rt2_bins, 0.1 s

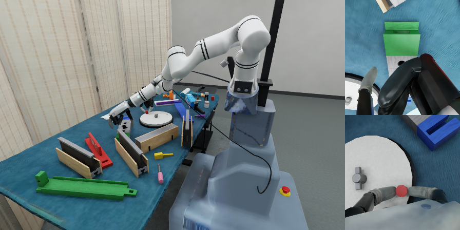R 562 -36 36, -11 51 -86, 98 -7 -16, 18, tips -2 96 119, -15 113 148, -15 87 76, -34 79 72, -51 80 66. L 551 239 65, 13 -22 -97, 86 51 0, 90, tips 6 69 143, 17 150 151, 21 87 84, 37 78 73, 54 80 67. Camera 1 906 486, 34 -85 -40, -93 -37 -1

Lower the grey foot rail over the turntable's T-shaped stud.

0 128 128 128 128 128 128 255 128 128 128 128 128 128 128 128 128 128 128 128 128 128 128 129 127 122 128 127 129 40 128 128 128 128 128 128 128 128 128 128 128 128 128 128 128
